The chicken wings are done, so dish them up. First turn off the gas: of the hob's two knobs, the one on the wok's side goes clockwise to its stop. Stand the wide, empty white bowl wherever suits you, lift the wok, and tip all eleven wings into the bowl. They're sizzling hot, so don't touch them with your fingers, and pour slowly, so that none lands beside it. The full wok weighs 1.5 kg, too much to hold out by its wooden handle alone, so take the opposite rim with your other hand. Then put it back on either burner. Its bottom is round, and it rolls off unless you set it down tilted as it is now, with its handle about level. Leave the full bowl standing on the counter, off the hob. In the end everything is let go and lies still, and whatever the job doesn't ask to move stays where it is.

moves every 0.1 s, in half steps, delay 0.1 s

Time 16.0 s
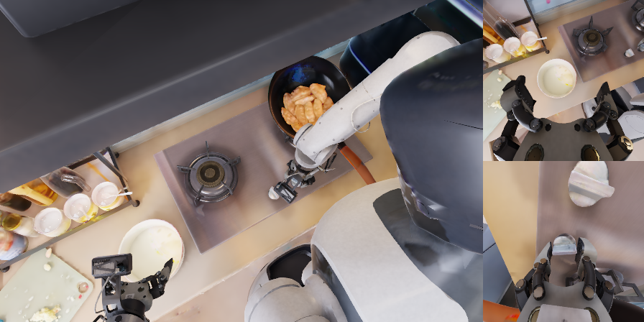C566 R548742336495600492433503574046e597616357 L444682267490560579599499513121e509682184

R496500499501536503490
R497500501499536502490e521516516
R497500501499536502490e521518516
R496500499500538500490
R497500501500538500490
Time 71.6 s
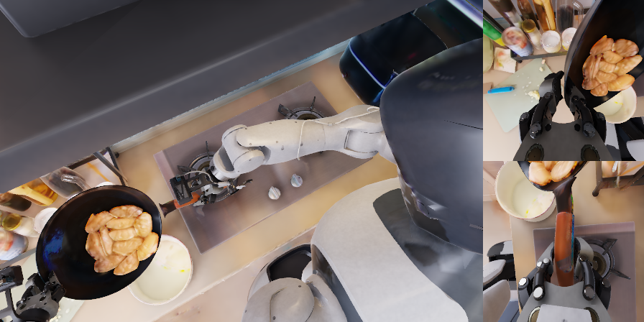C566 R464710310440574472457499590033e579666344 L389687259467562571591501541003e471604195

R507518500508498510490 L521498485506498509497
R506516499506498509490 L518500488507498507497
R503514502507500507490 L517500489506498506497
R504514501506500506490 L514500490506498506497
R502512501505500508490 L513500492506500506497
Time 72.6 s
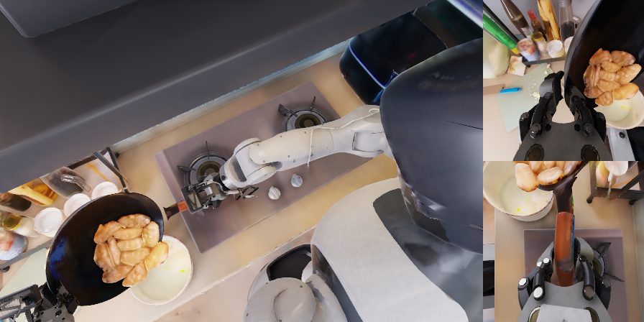C566 R465714310430568477456483588033e585670346 L394685254457549576590511543003e477600191

R501512503505500508490 L513502492504498505497
R501512503506500506490 L513502492504500505497
R502512504506500506490 L513502492504500505497
R501512506506500506490 L513502494506498506497
R501512506506500506490 L513502494506498506497
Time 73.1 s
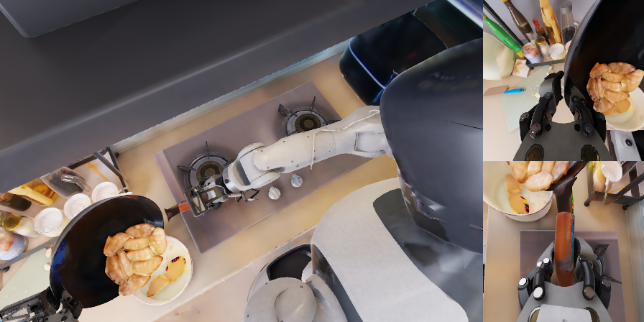C566 R465715310426563479456477587033e587671347 L397684252454542578588515545003e479600190

R501510503506500506490 L514500493504498505497
R501510503505500508490 L514498493504498505497
R501508503505500508490 L514498493504500505497
R501510506506500506490 L514500493504500505497
R501508506506500506490 L513500494506498506497
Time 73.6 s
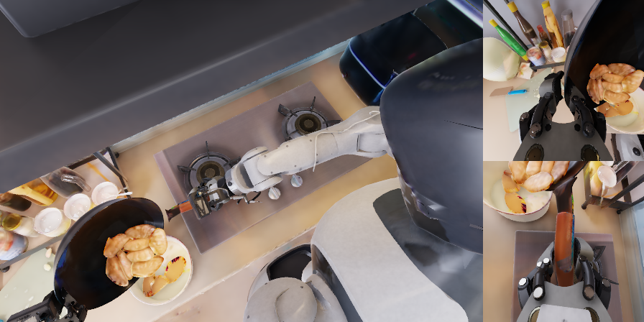C566 R464715310422559481457470585033e589672347 L399682251450536579587519546003e480599188

R501510506506500506490 L513500494506498506497
R502510504505500508490 L514500493504498505497
R501510503505500508490 L514500493503500507497
R501510506506500506490 L514502493504500505497
R501510506506500506490 L515502491504498505497
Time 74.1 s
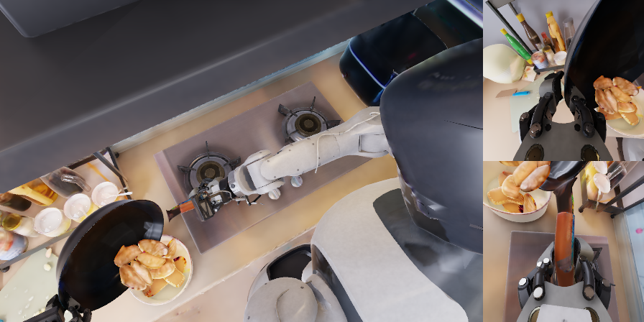C566 R464716310418554482458464583033e590674348 L401681249447529580585523548003e482599187

R502510504506500506490 L517502492504498505497
R502510504506502506490 L517500492504498505497
R502508504505502508490e511514498 L517500492504498505497
R502506504505500508490 L517500492504500505497
R504506505506500506490 L518500490504500505497
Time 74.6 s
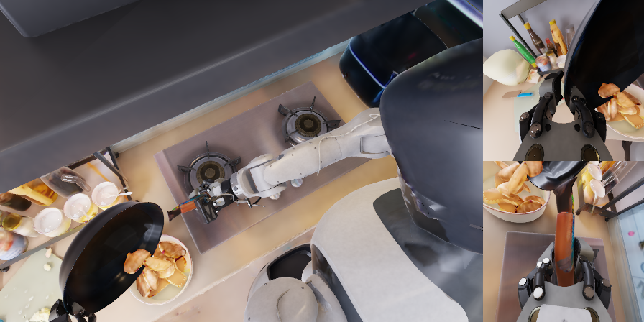C566 R464716310415549483460458581033e592675348 L404679247445522580583527550003e483600186

R504506505506500509490 L520498491503498507497
R504508505506500509490 L521498490503498507497
R504508505506500509490 L522500488506498506497
R502506504506500509490 L522500488506498506497
R504508505504500505490 L516504494
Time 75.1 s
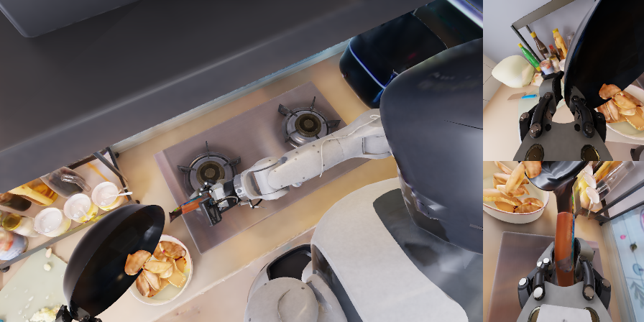C566 R464715310411543484463451579033e593676348 L408677244442514580580531552003e485600185

R503506507504500505490 L515502495502498504497
R503506507506500506490 L518500495504498505497
R504506505506500506490 L519502493502498504497
R502508504 L513504494
R502508504502502504490 L512504496502500501497
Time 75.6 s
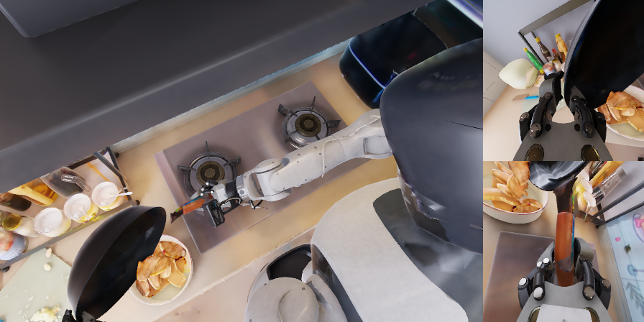C566 R464715310409539484464448577033e595677348 L411675243441509580577534554003e486600184

R501506506504502505490 L512502496503500502497
R503506507504500505490 L515504495502500501497
R503506507 L514504497502498501497
R502508508503502502490 L514504497502498501497
R501506506 L508504498
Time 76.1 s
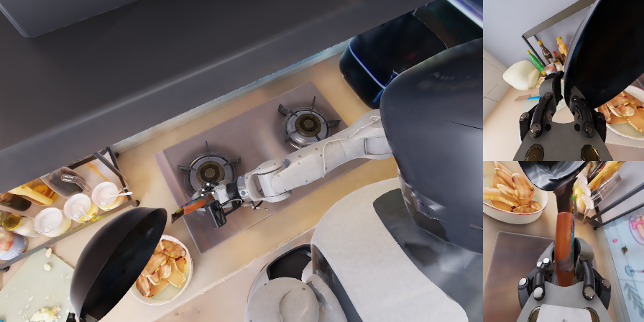C566 R464714310408536484466445576033e595677348 L413674241440505580576535555003e486601183

R501506506503502502490 L508504498500500500497
R501504506502500504490 L508504498502500501497
R501504506504500505490 L511504498
R501504506 L511504498502498501497
R502502504502500504490 L512504496e510510488
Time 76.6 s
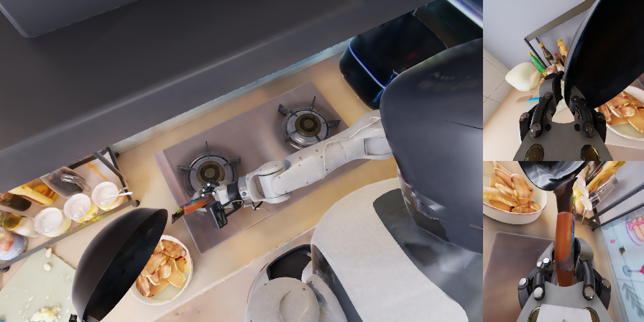C566 R464714310407534485467443575033e596678348 L415674241439502580574537556003e487601182

R502502504502500504490e507510497 L510504495502500501497e513510487
R501502503 L507504497
R501500503502500504490 L507502497502498501497
R499498504504500505490 L509502497503498502497
L509502497
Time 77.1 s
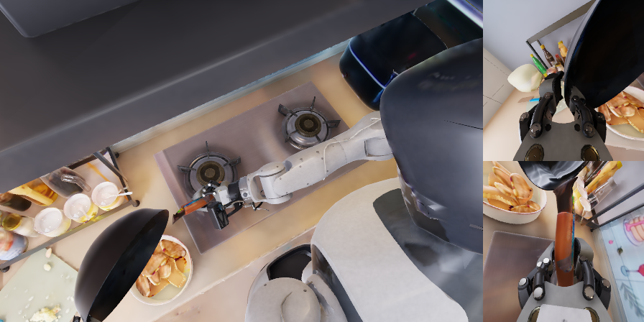C566 R464714310406531485468440574033e596679348 L417673240439499579573538556003e489602181

L506504499e511508490
L503504499e508506491
L503504499
L503504499
L503504499
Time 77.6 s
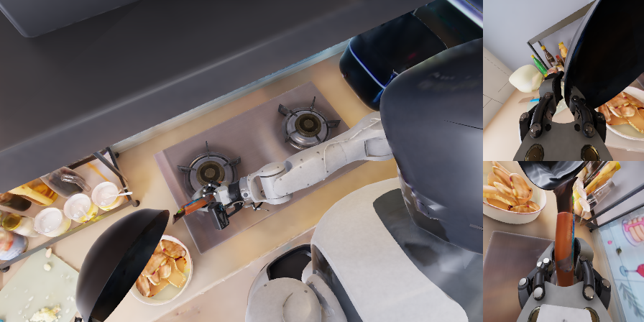C566 R464714310406531485469440574033e597679348 L417673240439499579573538557003e490603180

L501504498
L501504498
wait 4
R508496503497500501490 L503494509498500499497
R516494505494502498490 L507486519494502498497
R520490506492502497490 L507478522492504497497
R520488506491502496490 L507476522492504497497
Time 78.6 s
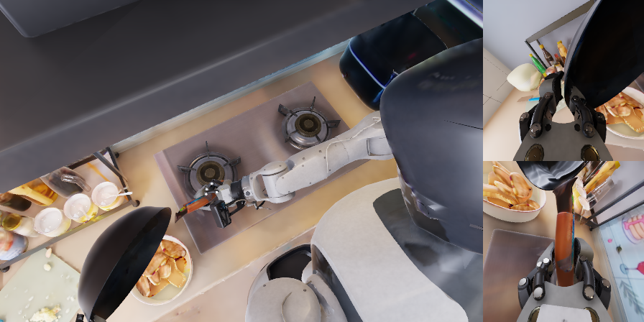C566 R467714311406531485469442576033e599679349 L418672242439503580574538555003e492600181

R520490506492502495490 L509478523492502497497
R519490508493502496490 L510480521494502498497
R520492506492502497490 L509480523492504497497
R521494504491502496490 L507484526491504496497
R522496503490504493490 L506484528489504498497
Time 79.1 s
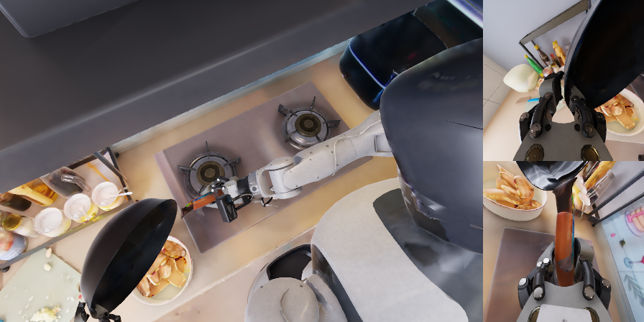C566 R472712312407534485468449580033e604679351 L420668248442511580577538551003e496593183

R522496503490504493490 L507486526489502498497
R522496500489502495490 L507484526491502496497
R522496500489502495490e524512499 L505484525491504496497
R522496500489502495490e523514498 L504486527491504496497
R522500500489502495490 L506490528488504497497
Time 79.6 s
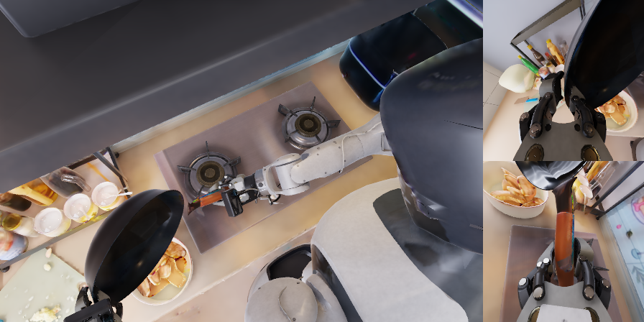C566 R478713314409538485468458585033e609680352 L422665254444521580580539545003e500587187

R522500500489502495490 L506490528488504497497
R522498500489502495490 L505490529489504495497
R522498500489502495490 L503492528489504495497
R522498500489502495490 L504492527489504498497
R522500500489502495490 L506492528489504498497
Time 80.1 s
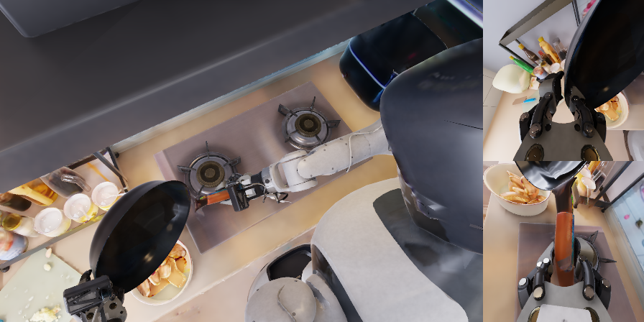C566 R483713314410541483469468590033e614682352 L424663261448532579584538539003e502582192

R520500499489502495490 L505494529489504495498
R520498499489502495490 L503494528489504495498
R520498499489502495490 L503496528489504498497
R520498499489502495490 L502496530489504498497
R520498499489502495490 L503496528489504495497
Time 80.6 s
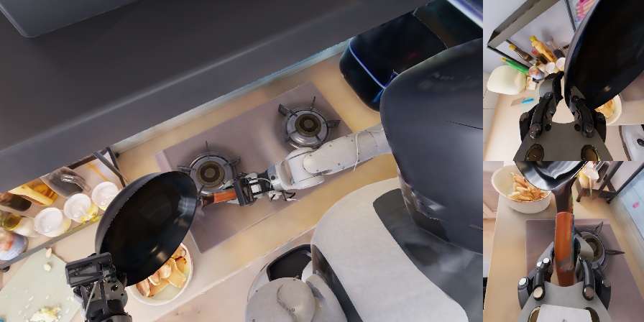C566 R489715315412544482470479593033e619682353 L425663269452542577587537533003e503578196

R518498498489502495490 L503496528488504497497
R518498498489502495490 L503498528488504497497
R518498498489502495490e519512493 L503500528489504498497
R518496498489502495490e520512491 L500500529489504498497
R519496496487502494490 L500500529489504495497e491486528
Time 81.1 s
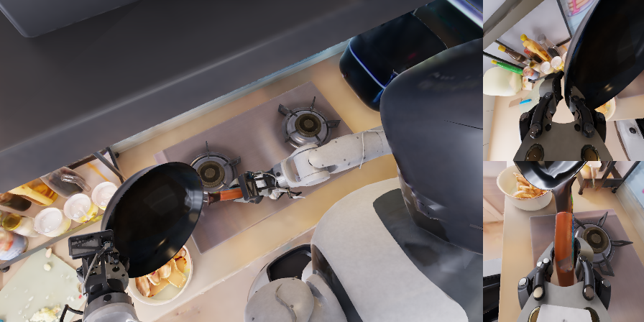C566 R494716316414547480472489595033e624683352 L426663276457551574589536528003e503575200

R518496495488502497490 L499498528489504495497e493486529
R515494495489502498490 L499500528489504498497
R516494494489502495490 L499502528489504498497
R515492495489500495490 L499502528489504498497
R515492495488500497490 L499502528489504498497
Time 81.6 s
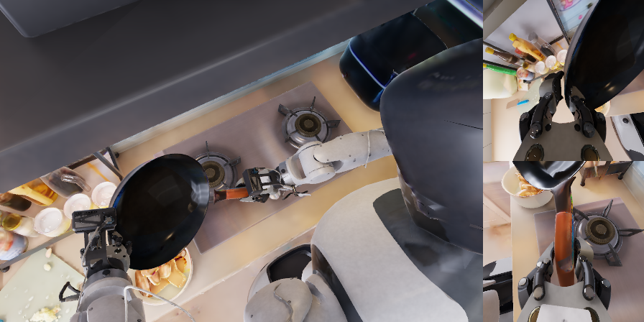C566 R498717317416550478475500597033e628684352 L427664283462560570592533522003e500573206

R517494496488502497490 L499502528488504497497
R516492494489502498490 L499502528488504497497
R514492497489502498490 L497504527489504498497
R514492497491500496490 L497506527489504498497
R512490496491500496490 L497506527489504498497
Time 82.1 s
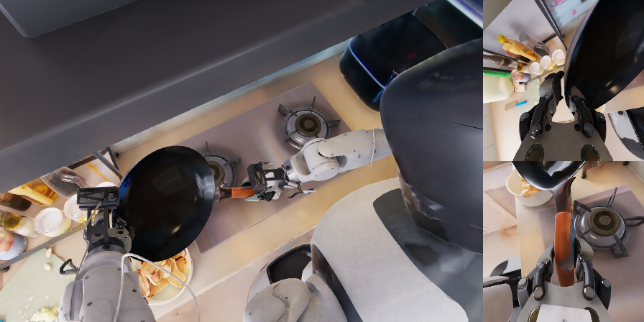C566 R503717317418551476477510597033e632684351 L429665290467568565594530517003e497571212

R512490496489502498490 L496504528489504498497
R513490494488502497490 L497504527488504497497
R513490494488500497490 L497506527488504497497
R511490498489500498490 L497506527489504498498
R511490498489502498490 L497508527489504498497
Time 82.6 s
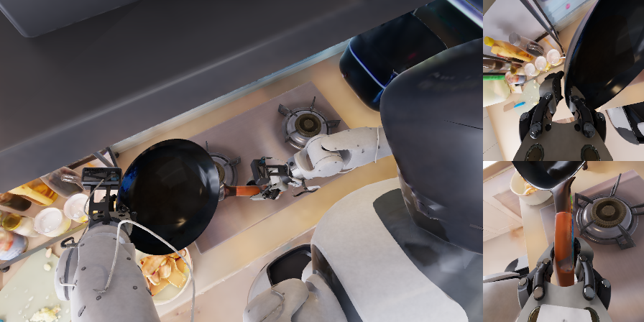C566 R507718318420553473480520596033e635684351 L429667297472575559596526512003e493570219

R512488496489502498490 L495508526489504498497
R512488496489502498490 L495508526489504498497
R509488497489500498490 L495508526489504498497
R509488497489500498490 L496508524489504498498
R509488497489502498490e508508491 L496508524489504498497
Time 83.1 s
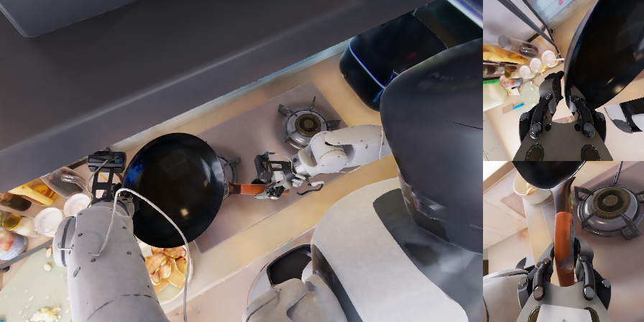C566 R510718319421554470484529594033e638683351 L430669304477581554597523507003e490570227

R509488497491502496490e508508491 L496510524489504498497
R509488497489502498490 L496510524489504498497
R508486498489502498490 L495510526489504498497
R508486498489500498490 L496510524488504497497
R507486500489500498490 L496510524489504498497
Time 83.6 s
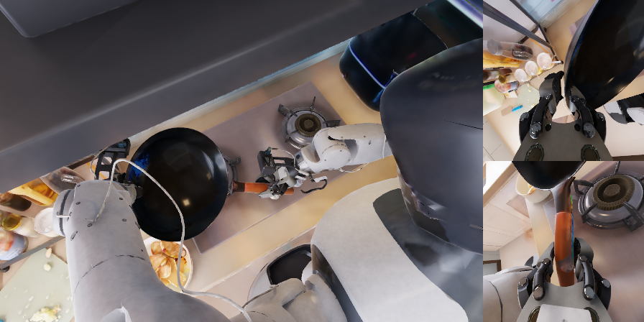C566 R514717319423556468488537592033e640684350 L431672311483587547598518503003e486571235

R507488500489502498490 L496510524489504498497
R507488497489502498490 L497512522489504498497
R506486499491502499490 L496512524489504498497
R507486500489502498490 L497512522489504498497
R507486500489500498490 L497512522489504498497
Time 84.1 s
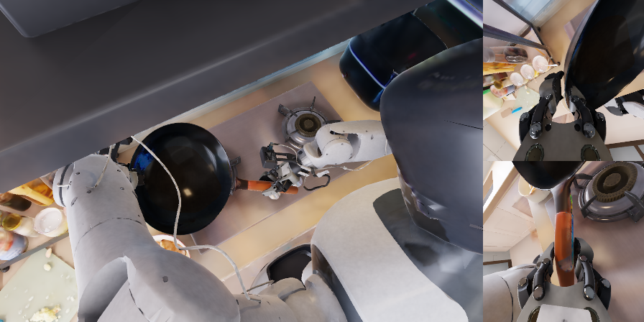C566 R516717320425556465492545589033e642683350 L432675318487591541599514499003e483573244

R506486499489500498490 L497512522488504497497
R504486501491502499490 L497514522489504498497
R506486502491502499490 L497514522489504498497
R506486499489502498490 L497516519488504497497
R503486502491502499490 L496514521489504498497
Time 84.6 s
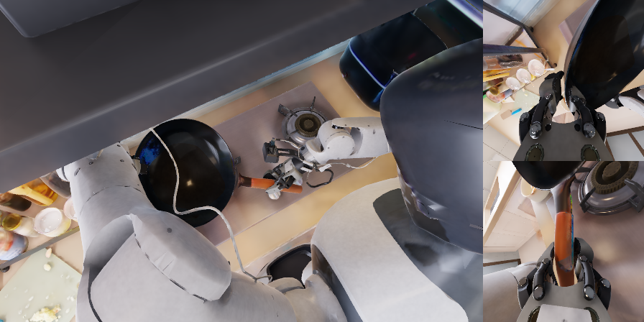C566 R519717322427557462497553585033e644682350 L433678325493594533599509495003e481576254

R503486502491500499490 L496514521489502498497
R503486502491500499490 L497514519489502498497
R503486502491502499490 L497516519489504498497
R503486502491502499490 L497516519489504498497
R502486504491502499490 L497516519489504498497
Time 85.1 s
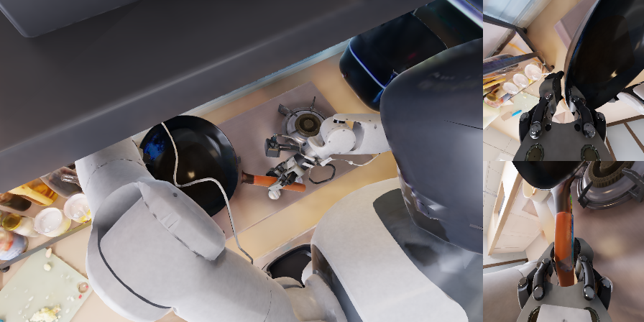C566 R521716323428557459501559581033e646682350 L433682331497597526600505493003e479581263

R502486504491502499490 L495516518489504498497
R502486504491502499490e502508494 L495518518489504498497
R502488504491500499490e500508493 L496518517489502498497
R501488503491500499490 L495518516489502498497
R499488504491502499490 L495518516491504499497
